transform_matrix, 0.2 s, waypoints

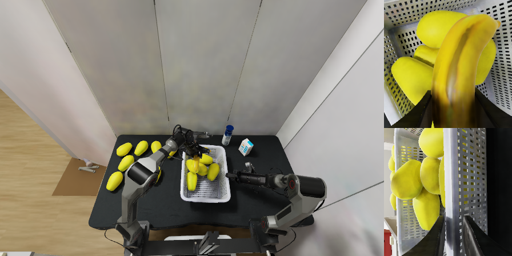R 260 -166 104, 38 77 -52, -3 -55 -83, 14. L 343 8 182, 6 -31 -95, -28 -92 29, 35. Camera -125 70 977, 64 -3 -76, -2 -100 3
right matrix: 0.926 -0.034 0.377 0.260 -0.331 -0.552 0.765 -0.166 0.182 -0.833 -0.522 0.104; gripper: 0.014
left matrix: 0.959 -0.278 0.056 0.343 -0.247 -0.917 -0.312 0.008 0.138 0.285 -0.948 0.182; gripper: 0.035

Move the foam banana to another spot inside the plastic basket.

right matrix: 0.925 -0.046 0.377 0.260 -0.338 -0.557 0.759 -0.168 0.175 -0.830 -0.530 0.102; gripper: 0.005
left matrix: 0.875 -0.483 0.033 0.313 -0.454 -0.843 -0.289 -0.002 0.167 0.238 -0.957 0.165; gripper: 0.018
